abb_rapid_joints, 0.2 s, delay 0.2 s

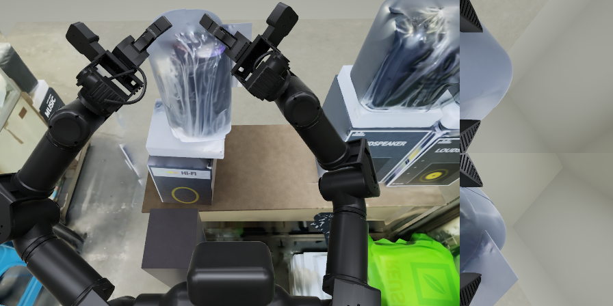R joints -91 -18 41 -85 -122 14 -61, 650 28 816, 87 48 -14, 24 -65 -72, 108. L joints -108 53 -64 -99 148 7 56, 631 175 813, 93 -31 -22, -6 -69 72, 108. Camera -11 -11 1258, 53 1 -85, 0 -100 -1
T_ROB_R: MoveAbsJ [-91.4,-18.4,41.4,-85.4,-121.8,13.9,-60.6], vmax, fine, tool0;
T_ROB_R: g_MoveTo 107.8;
T_ROB_L: MoveAbsJ [-107.9,52.9,-64.3,-98.8,147.9,6.7,55.9], vmax, fine, tool0;
T_ROB_L: g_MoveTo 107.8;

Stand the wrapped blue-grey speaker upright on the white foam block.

T_ROB_R: MoveAbsJ [-94.1,-16.5,45.4,-84.6,-123.7,11.4,-57.6], vmax, fine, tool0;
T_ROB_L: MoveAbsJ [-108.0,53.2,-63.3,-98.6,149.5,9.5,52.7], vmax, fine, tool0;
